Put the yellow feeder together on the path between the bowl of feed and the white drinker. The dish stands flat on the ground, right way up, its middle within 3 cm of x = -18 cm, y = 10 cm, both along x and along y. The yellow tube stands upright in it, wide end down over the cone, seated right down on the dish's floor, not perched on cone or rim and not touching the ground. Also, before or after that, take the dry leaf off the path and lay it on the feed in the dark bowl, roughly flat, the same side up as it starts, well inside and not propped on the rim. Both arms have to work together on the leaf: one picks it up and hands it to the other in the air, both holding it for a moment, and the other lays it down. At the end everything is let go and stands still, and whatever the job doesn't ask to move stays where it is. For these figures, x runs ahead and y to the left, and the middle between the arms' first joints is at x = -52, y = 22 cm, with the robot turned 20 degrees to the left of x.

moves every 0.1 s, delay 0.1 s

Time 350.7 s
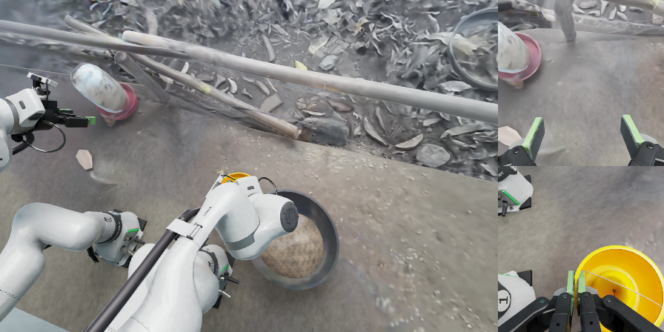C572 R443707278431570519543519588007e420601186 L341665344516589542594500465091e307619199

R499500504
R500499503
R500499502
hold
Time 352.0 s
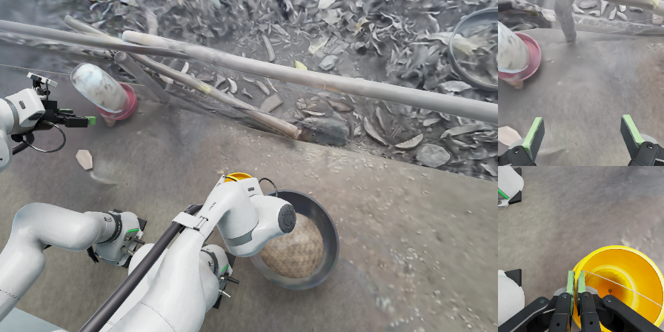C572 R443715280433571522545516588007e422599191 L341665344516589542594500465091e307619199

R498512503
R498511503
R497510503
R497510502
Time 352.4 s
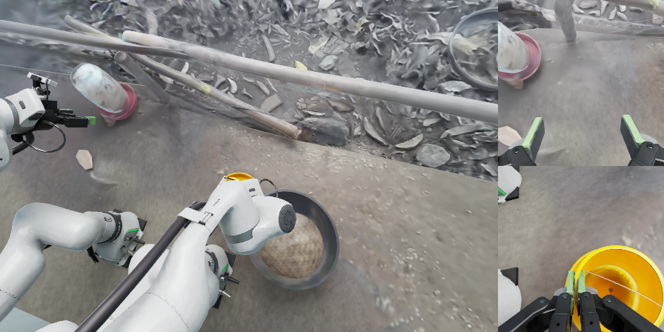C572 R443719280433571521545516588007e425597194 L341665344516589542594500465091e307619199

R497507502
R498504502
R498504501
R498503501
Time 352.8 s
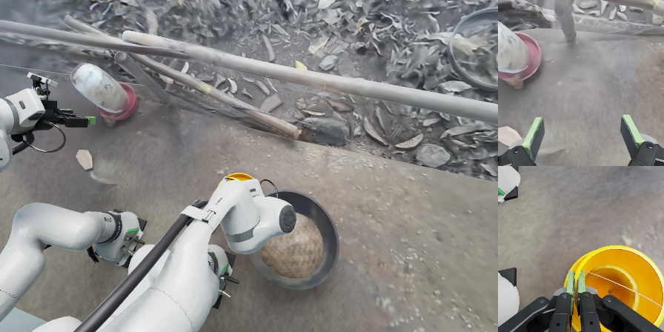C572 R443720280433571522545516588007e426597195 L341665344516589542594500465091e307619199

R498503502
R498503502
R498503501
R499503500
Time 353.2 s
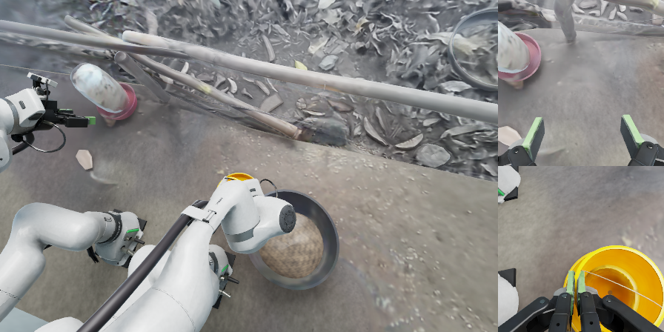C572 R443720280432570522545515588007e426597195 L341665344516589542594500465091e307619199

R499503500
R499503499
R500503499
R500503499
R500503499
R500503499
R500503499
R500503499
R500503499499500499523 L491508501499497500500
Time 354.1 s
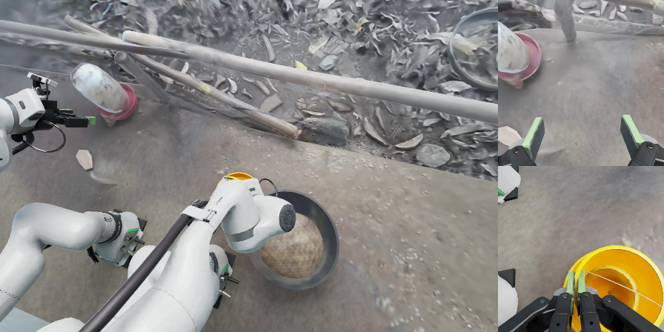C572 R442720281432570522544515588007e427597195 L341665344516589542594500465091e307619199

R500502498499500499523 L481515501497494499500
R501502498499500499522 L470525502495490499500
R500500498500499500513 L462532503494487499500
R501497499 L459535503494485500500
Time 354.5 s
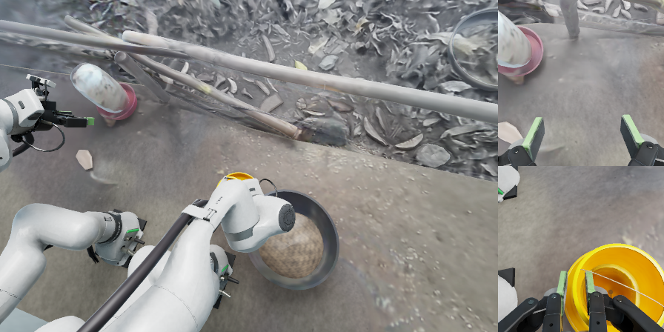C572 R442721281433571521544516588028e427597196 L336668344515590540595497470091e309618199

R501496499 L467528503496488500500
R505492498 L467528504496488500500
R509488497 L466529504495488500500
R513484496 L462533504495486500500
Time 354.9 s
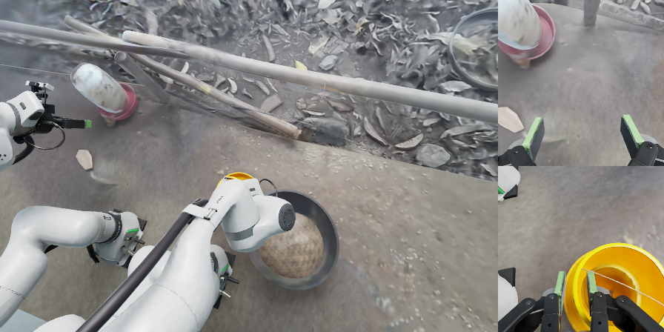C572 R443721281433571521544516588030e428597196 L327676344512592537598495481091e314616200

R511484495 L469528504496489501500
R515478492 L468529504496488501500
R519472490 L466530503495488500500
R524467488 L461534503495486500500
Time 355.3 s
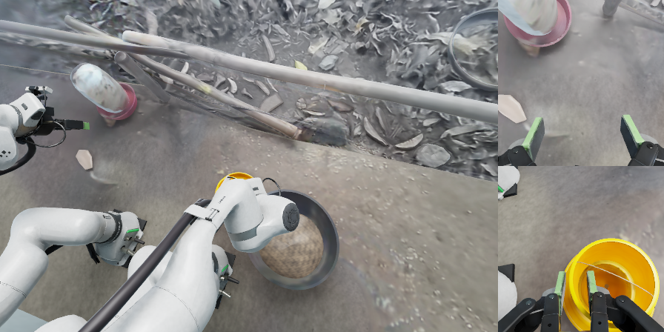C572 R446719281433571521544515589030e427597196 L318684345508594533600494493091e317612204

R520471489 L468528502496489500500
R520470488 L467530502495489501500
R520469487 L466531501495488501500
R523467486 L462535501495486501500
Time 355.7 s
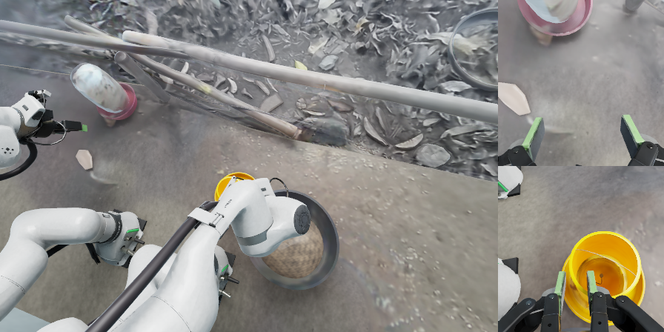C572 R452713279433571522543514589030e426597195 L309692345506596529600492504091e320607210

R519471487 L469529501496489501500
R512478489 L468530501495489500500
R505485490497501501500 L467531500495488500500
R501489491497501501500 L462534500494487500500
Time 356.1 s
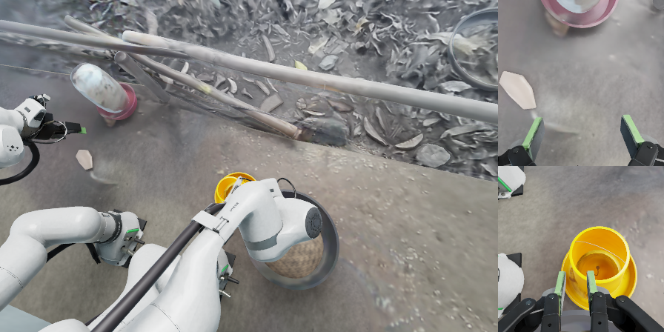C572 R457707278433571522543513589030e426597194 L300700345504597525598492516091e322602218

R500491492497501501500 L467528501495489501500
R500491492 L466528502495489501500
R500491492 L464529502494488501500
R501491494 L460532502494487501500
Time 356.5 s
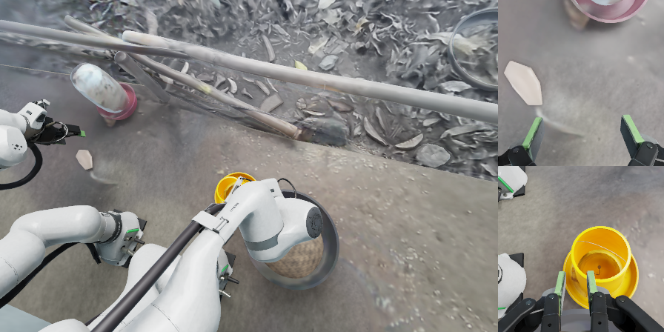C572 R457707277432571521543515589030e425597194 L292709344503598520596492527091e321598227

R501493496 L466527502495489501500
R500496498 L465528502494489501500
L463530502494488501500
L460533501493487501500
